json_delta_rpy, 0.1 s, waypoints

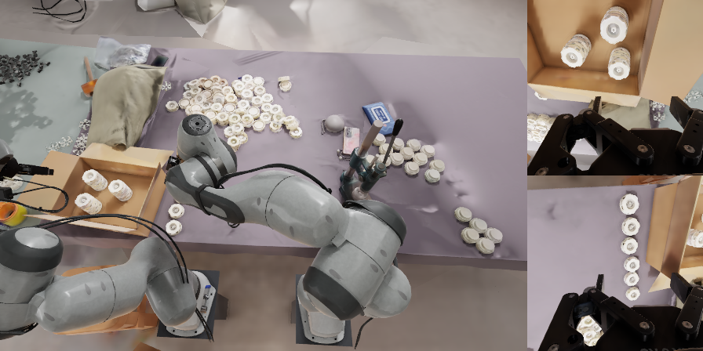R 334 237 318, 7 29 -95, 8 95 29, 87. L 347 777 290, 37 -11 -92, 7 99 -9, 87. Camera -89 -35 1171, 46 2 -89, 4 -100 0

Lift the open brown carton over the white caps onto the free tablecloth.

{"right": {"position": {"x": 3.6, "y": 108.0, "z": -34.9}, "rotation": {"roll": 2.1, "pitch": 3.0, "yaw": 0.0}}, "left": {"position": {"x": 34.9, "y": 92.8, "z": -47.8}, "rotation": {"roll": -0.6, "pitch": 0.4, "yaw": -0.1}}}
